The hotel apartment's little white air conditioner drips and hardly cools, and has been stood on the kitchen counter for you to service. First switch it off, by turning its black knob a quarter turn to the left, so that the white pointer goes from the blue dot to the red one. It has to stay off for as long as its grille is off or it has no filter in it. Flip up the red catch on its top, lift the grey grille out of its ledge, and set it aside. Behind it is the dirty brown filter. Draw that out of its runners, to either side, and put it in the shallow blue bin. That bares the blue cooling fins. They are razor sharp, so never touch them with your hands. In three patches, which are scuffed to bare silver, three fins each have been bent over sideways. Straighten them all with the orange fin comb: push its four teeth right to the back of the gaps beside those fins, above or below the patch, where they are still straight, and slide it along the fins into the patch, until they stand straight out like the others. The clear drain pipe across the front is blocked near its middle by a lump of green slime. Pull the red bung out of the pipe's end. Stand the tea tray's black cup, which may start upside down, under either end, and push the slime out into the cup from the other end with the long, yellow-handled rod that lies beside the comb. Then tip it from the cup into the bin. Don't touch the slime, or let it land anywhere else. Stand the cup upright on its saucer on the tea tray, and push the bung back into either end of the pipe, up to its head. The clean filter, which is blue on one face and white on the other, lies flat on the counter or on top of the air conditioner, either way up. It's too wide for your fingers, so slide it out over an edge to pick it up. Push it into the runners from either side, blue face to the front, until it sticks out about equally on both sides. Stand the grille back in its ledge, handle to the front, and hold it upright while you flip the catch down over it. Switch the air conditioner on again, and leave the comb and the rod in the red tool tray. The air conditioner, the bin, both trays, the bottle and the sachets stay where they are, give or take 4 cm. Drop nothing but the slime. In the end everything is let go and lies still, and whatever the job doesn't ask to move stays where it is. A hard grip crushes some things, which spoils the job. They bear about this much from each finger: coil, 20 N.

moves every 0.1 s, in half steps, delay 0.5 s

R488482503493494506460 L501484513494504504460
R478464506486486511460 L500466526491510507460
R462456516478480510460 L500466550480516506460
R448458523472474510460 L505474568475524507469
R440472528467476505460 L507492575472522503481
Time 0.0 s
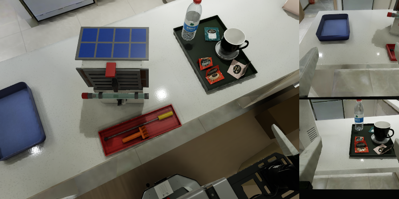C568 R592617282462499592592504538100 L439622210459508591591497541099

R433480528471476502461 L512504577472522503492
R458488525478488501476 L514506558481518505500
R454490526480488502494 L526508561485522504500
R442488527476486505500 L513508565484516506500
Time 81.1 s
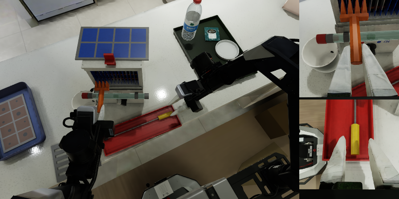C568 R521668305427562471463501593030 L463637298501536593600501498015

L501506529498500499490
L501514529
L501516529494498499490
L500514530494498499490
L502512520
L500512509
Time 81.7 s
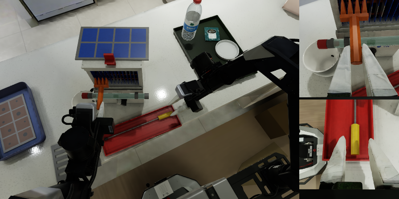C568 R521668305427562471463501593030 L463635301502534594600501498015

L502504505
L502494505
L502486505
L502484505
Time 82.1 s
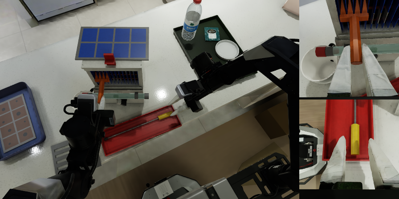C568 R521668305427562471463501593030 L463635305501536593600501498015

L502480505
L502476505
L501472507
L501472507506500501490
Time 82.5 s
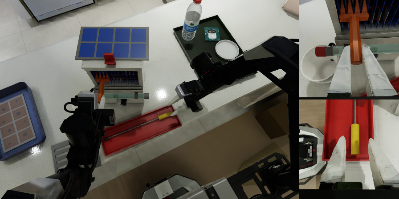C568 R521668305427562471463501593030 L463636306501538592600501498015

L501476507507500499490
L501478507507500499490
L501480507507498499490
L501480507507498499490
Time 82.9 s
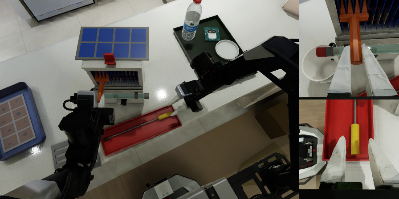C568 R521668305427562471463501593030 L463634306501540592600501498015

L501482507507500499490
L499482506507500499490
L499482506507500499490
L500482504506500501490
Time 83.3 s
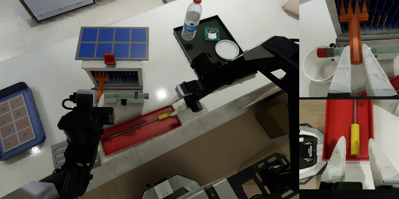C568 R521668305427562471463501593030 L463633306501540592600501498015

L502476505509500500490
L503472503512500498490
L503466503512500498490
L502464505511500500490
L500462504509498500490
L500460504507498499490
L498460504507500499490
L498464504507500499490
L500474504
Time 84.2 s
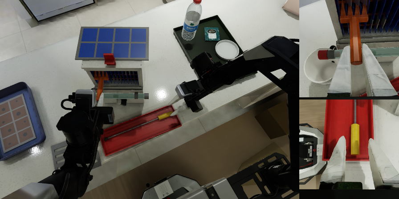C568 R521668305427562471463501593030 L463632306501538592600501498015

L500484504
L500488504
L501488503
L503488503
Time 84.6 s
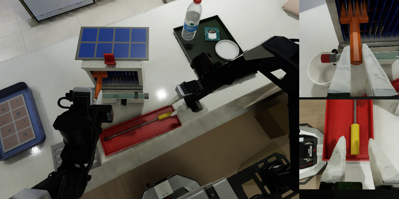C568 R521668305427562471463501593030 L463627306501536593600501498015

L503488503
L500490504
L500490504
R490518493 L501490503
R480534487 L503490503
R481544483 L501494492
R486544483 L500498480
R491538492 L499502462
R492536494 L499514447
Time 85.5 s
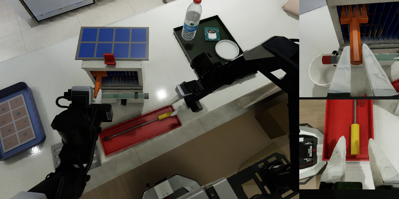C568 R520669305427562471464500593030 L463626306501536593600501498015

R495524496501498498477 L502522446493506501490
R498510495501498498477 L506528450489512504490
R497500497501500498488 L515544461484524506490
R496500498500500500492 L520552474482532507490
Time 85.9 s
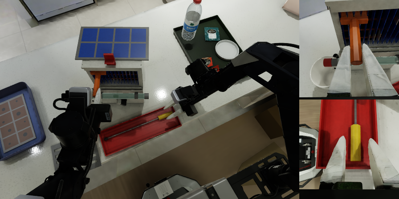C568 R517676303426561471464500593030 L463623305501532595600501498015

R498476499500500500492 L517556477480534506490
R497450501502500501492 L516558474480534506490
R510438513502502501490 L513558466482534507490
R518436523504504502490 L512560457480534506490
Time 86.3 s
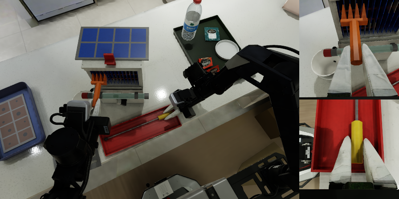C568 R517680303427562471463501593016 L465624297507532594600502492015

R543456532501508498490 L509562460481530505490
R560472537499512497490 L505560467483528504490
R564484534497514497490 L504556476486524503490
R564484528498512499490 L505568483484522502490
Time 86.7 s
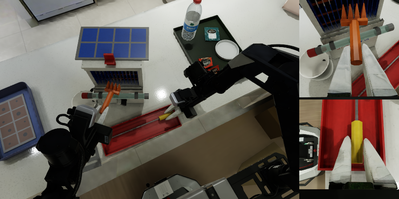C568 R517676302428563470463502593016 L469628293529538588594506467015

R569482521497510501490 L507572488482524501490
R569480521497512501490 L508572492483524499490
R569476517497512501490 L508570492486524498490
R570472511498510504490 L510572491487526499490
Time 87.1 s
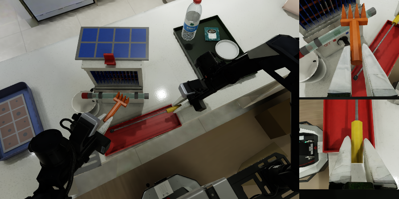C568 R526669307428564474468502595016 L472633288546543578584508446015

R570470509498510504490 L511572490486524498490
R570472504497512503490 L512568481486524496490
R572472501498512504490 L517564475489526495490
R571474498498512504490 L517562470487524494490
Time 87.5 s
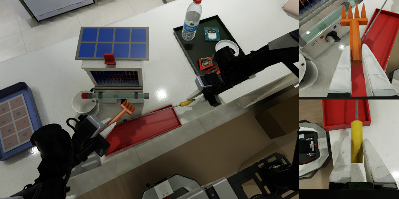C568 R539667312427565478474504597016 L473641287558546567573507432015

R571476498499514502490 L520562465487522494490
R573476497499516502490 L521562461489522495490
R571478496499516502490 L521560461489520495490
R569478497499516502490 L514562469487512494490
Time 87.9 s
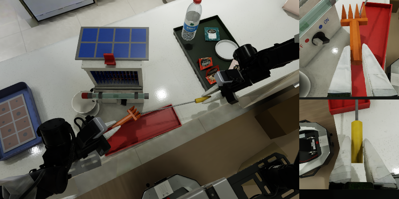C568 R552662313425563482480504598016 L476649286569546556560507420015

R560480498502514501490 L507558479488504497490
R551480498502512501490 L504554482487502499490
R540484498502510501490 L502548481487500499490
R529488499502506501490 L502540481488500497490
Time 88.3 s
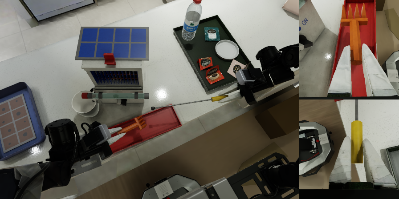C568 R566658312423563488488503599016 L480656282578544544546506412015

R522488499502506501490 L502532481490500498490
R519488497502506501490 L504526482487500499490
R518488499502506501490 L504524482487500499490
R514488497 L504522482490500498490
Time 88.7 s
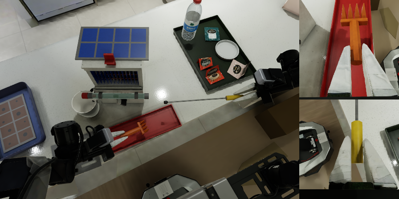C568 R577655312422562495495502600016 L481662281580544541543505410015

R514490497502504501490 L504522482490500498490
R514490497 L504524482487500499490
R514490497502504501490 L502518486489500500490
R510492498 L501510492
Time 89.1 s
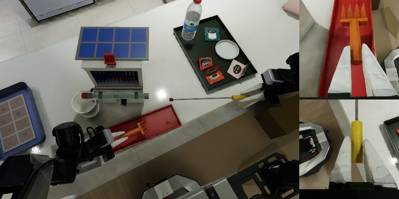C568 R582654311421562498499502600016 L480664281580543541543506410015

R506494501 L502504496
R502496501 L501502498
R501496503
R501496503
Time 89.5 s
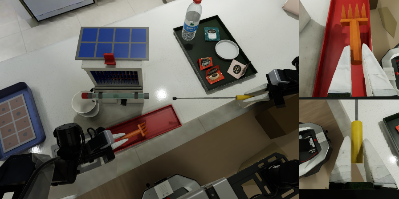C568 R584653310421562500501501600016 L481666280580544540543502410015

R501496503
hold
hold
hold
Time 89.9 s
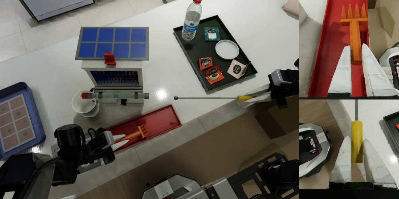C568 R585652310421561500501501600016 L481666279580545539543501410015

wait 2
L499508502501502498490
L500516504502502496490
L499524506
L499524508503502497490
L499512506503500497516
L498504504503500497516
L499500502503500499513
hold
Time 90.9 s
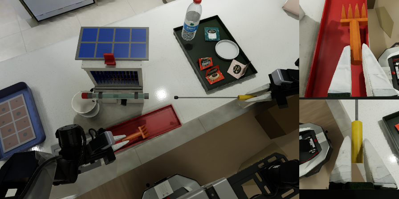C568 R585652310421561501502501600016 L481669279581545538543500410015

hold
hold
hold
L492474494
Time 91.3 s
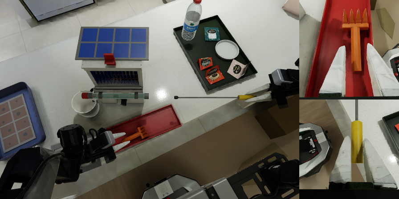C568 R585652310421561501502501600016 L481671280582543539543501410028

L484448491
L475426498498496499500
L469418506499492497500
L463434519492482494509
L459450528484472493509
L460460533482470492506
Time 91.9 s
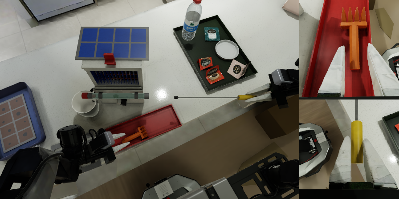C568 R585652310421561501502501600016 L480670279582543538542499409029

L461462533484470493500
L461466533484470491500
L465466530485470489500
L467466531485470489500
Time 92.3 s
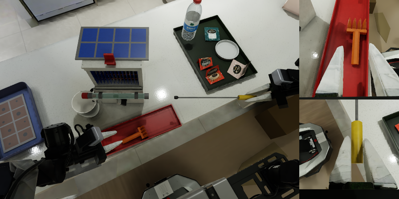C568 R585652310421561501502501600016 L474659280580543542550490414034

L469464532485470489500
L470462533485470489500
L471464531487468490500
L478464530487468490500
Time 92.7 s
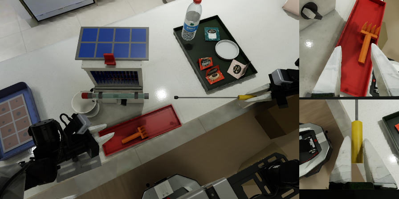C568 R585652310421561501502501600016 L467655285573546550566472430038

L484464528488470488500
L487462529488472488500
L485462529488470488500
L486464527488468488500
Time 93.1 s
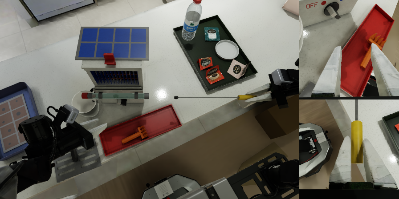C568 R585652310421561501502501600016 L462652290565548558576456452038

L490466524490470487500
L490468522490470487500
L489470521490468487500
L489470521490468487500
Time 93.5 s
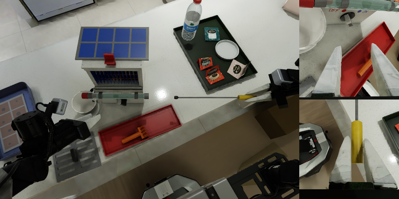C568 R585652310421561501502501600016 L457648295555551566579443477038

L489470519490470487500
L490474518491470485500
L491476516491468485500
L494482515489468486500
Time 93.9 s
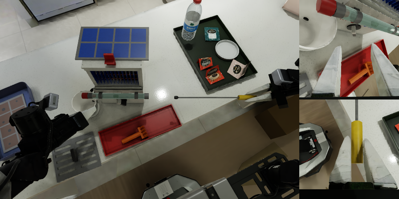C568 R585652310421561501502501600016 L453646299544554572575434503038

L494486513489470486500
L496490514489470484500
L495496511487470485500
L498502510487470485500
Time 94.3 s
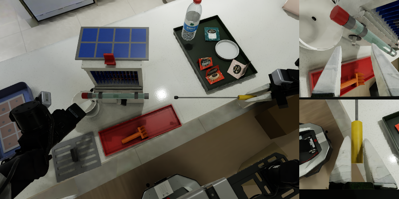C568 R585652310421561501502501600016 L450644302533558575564428527038

L498506510487468485500
L497510507486468487500
L498510505486470487500
L495502507491468485500
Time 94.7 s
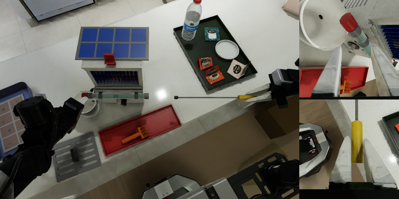C568 R585652310421561501502501600016 L448644304522562575547426548038

L492498508493468486500
L492492508497474488500
L492486508500478491500
L496488505502488496500
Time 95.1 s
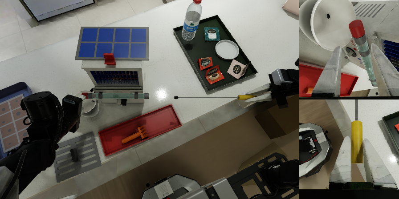C568 R585652310421561501502501600016 L447646305511568572526428565038

L503490503
L504492502
L504492502
L504494502
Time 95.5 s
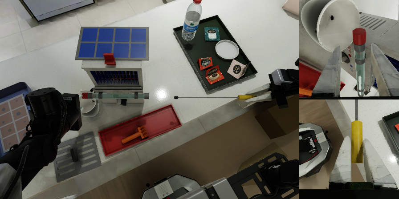C568 R585652310421561501502501600016 L445646306502571570504430571038

L504494502
L502494501
L499496502
L499496502
L499496502
hold
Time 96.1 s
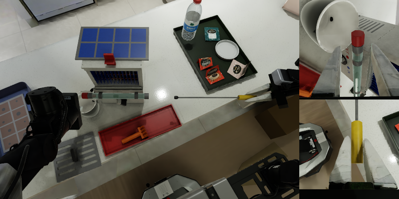C568 R585652310421561501502501600016 L444645306501571570501430571038

hold
hold
L501510513
L502524525
L502534529
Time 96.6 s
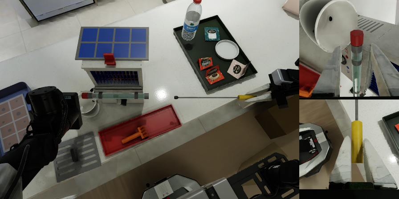C568 R585652310421561501502501600016 L444645307501571570501430571038

L503542528
L503536523
L504530521
L503520512498500499471
L502514505498500499471
L500508500498500499483
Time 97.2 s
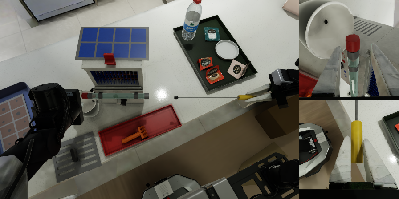C568 R585652310421561501502501600016 L444647311501570571501429570038

L502506501500502500489
L502506501500502500489
L500508500500500500489
L488508502
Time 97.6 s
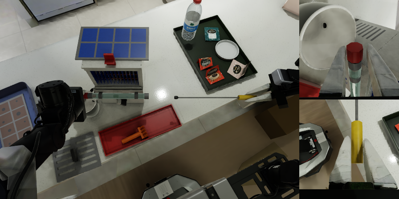C568 R585652310421561501502501600016 L445651314501571571501429571024

L478506501
L473506501
L470506500
L456506501
L450506500
L455496489
L470486478
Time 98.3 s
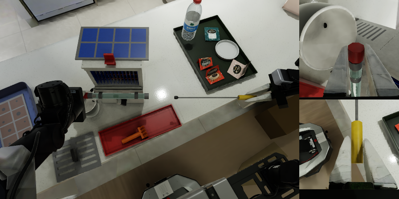C568 R585652310421561501502501600016 L445651314502570571501429570021

L503470462498504499490
L528454451503508499490
R482500501 L552464455507512499490
R464498502502502501490 L570486465509514500490
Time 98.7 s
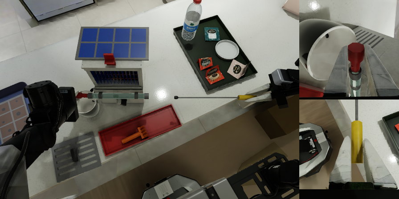C568 R585652310421561501502501600016 L438651314501570571501429570021

R451498498 L582504468507518499490
R467500495 L552506477503512499490
R466502494 L547506481504508500490
R458502497 L559510484506510501490
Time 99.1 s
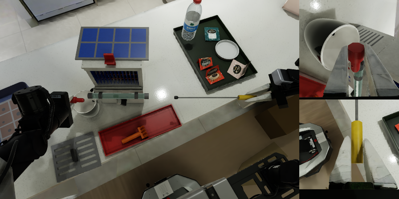C568 R585652310421561501502501600016 L437647308503570571501429570021

R445498496501496503490 L572518479506512501490
R463500495 L553514484504508500490
R471502496 L550516485504508500490
R469502497 L558520486505510498490
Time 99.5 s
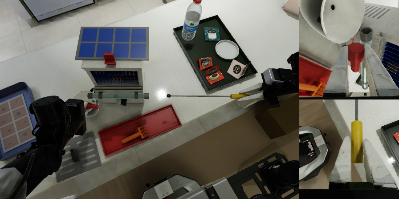C568 R578651311421561503503500600016 L450648303509567573507426567021

R464500497 L571526483505512498490
R476500496 L552526486502508501490
R489502495 L548528484500508500490
R497502497 L552526486503508497490
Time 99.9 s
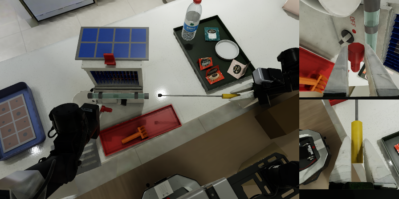C568 R571651311420560502503500600016 L461650301514563576511423562021

L550528485503508499490
L547528483500508500490
L529518489
L523514488501504498490
